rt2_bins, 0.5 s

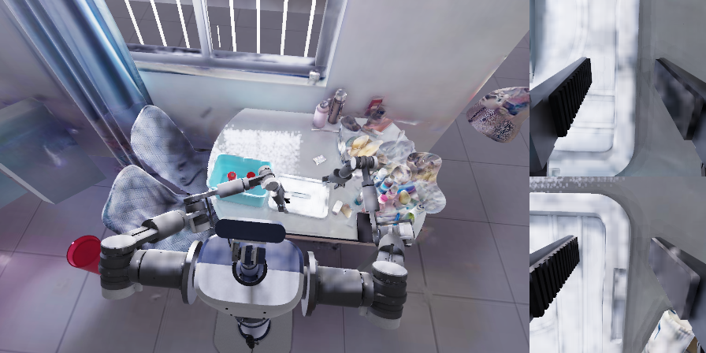R 627 -341 50, 19 13 -97, -7 -99 -15, 56. L 483 -121 41, -3 -37 -93, -100 8 -1, 50. Camera -194 -41 1428, 52 3 -85, 9 -100 2

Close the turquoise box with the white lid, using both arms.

0 128 131 113 128 129 128 84 127 131 115 128 128 128 87
